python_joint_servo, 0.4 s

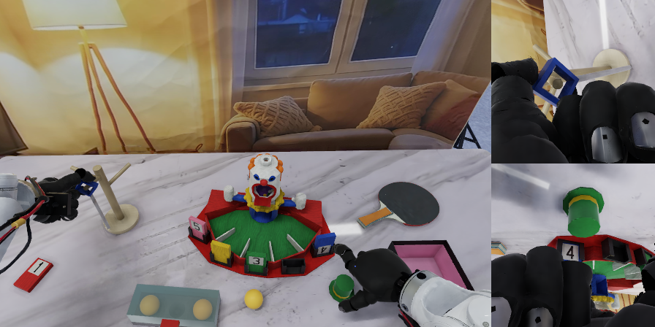R joints -108 -34 71 -113 -48 4 9, 380 -225 75, 7 26 -96, -99 9 -5, 86, tips -89 -77 188, -84 -196 203, -50 -116 104, -25 -109 113, -14 -106 107. L joints 84 -49 -86 -102 -53 59 29, 533 340 196, 78 -54 -31, 9 59 -80, 32, tips -26 111 211, -7 142 206, -23 116 122, -2 109 119, 11 106 111. Camera 82 -8 695, 72 1 -69, 0 -100 -1
right.servo_j([-1.891, -0.585, 1.231, -1.969, -0.843, 0.063, 0.154])
right.gripper.move(0.086)
right.move_thumb(-0.089, -0.077, 0.188)
right.move_index(-0.084, -0.196, 0.203)
right.move_middle(-0.050, -0.116, 0.104)
right.move_ring(-0.025, -0.109, 0.113)
right.move_little(-0.014, -0.106, 0.107)
left.servo_j([1.463, -0.855, -1.503, -1.787, -0.927, 1.032, 0.503])
left.gripper.move(0.032)
left.move_thumb(-0.026, 0.111, 0.211)
left.move_index(-0.007, 0.142, 0.206)
left.move_middle(-0.023, 0.116, 0.122)
left.move_ring(-0.002, 0.109, 0.119)
left.move_little(0.011, 0.106, 0.111)

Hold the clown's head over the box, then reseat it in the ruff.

right.servo_j([-2.304, -0.633, 1.467, -2.122, -0.661, 0.223, -0.208])
right.gripper.move(0.088)
right.move_thumb(-0.089, -0.078, 0.188)
left.servo_j([1.636, -0.693, -1.628, -2.044, -1.268, 1.041, 0.716])
left.gripper.move(0.017)
